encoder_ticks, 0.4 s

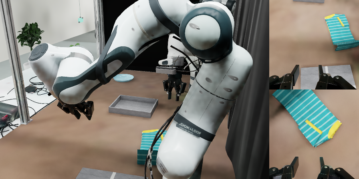R joints 49 -25 26 -158 26 143 -7, 112 -127 207, -2 21 -98, 87 -48 -12, 47. L joints -7 -22 0 -142 -36 115 101, 396 362 300, -8 -54 -84, -100 2 8, 43. Camera -39 1166 758, 26 -90 -36, -96 -27 0
2602,1762,2344,256,2338,3678,1963,47,1964,1799,2045,427,1633,3356,3196,43

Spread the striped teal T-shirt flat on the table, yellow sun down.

2624,1814,2309,278,2300,3679,1781,47,1964,1799,2045,427,1633,3356,3196,43
